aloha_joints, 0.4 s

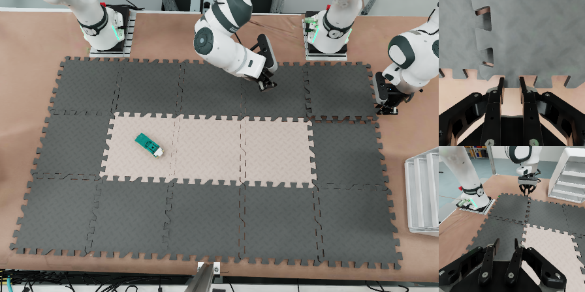R joints 61 34 0 -91 55 148 -85, 333 216 213, -15 65 -74, 98 22 0, 42. L joints 34 8 -8 -159 1 169 117, 361 696 44, 6 2 -100, -100 2 -6, 25. Camera 872 45 1041, -32 -2 -95, -2 100 -1
[0.602, 0.131, -0.137, -2.770, 0.014, 2.957, 2.047, 0.29, 1.072, 0.601, -0.003, -1.596, 0.964, 2.586, -1.475, 0.48]

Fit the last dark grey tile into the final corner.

[0.596, 0.163, -0.128, -2.761, 0.019, 2.980, 2.050, 0.00, 1.072, 0.601, -0.003, -1.595, 0.964, 2.586, -1.475, 0.48]
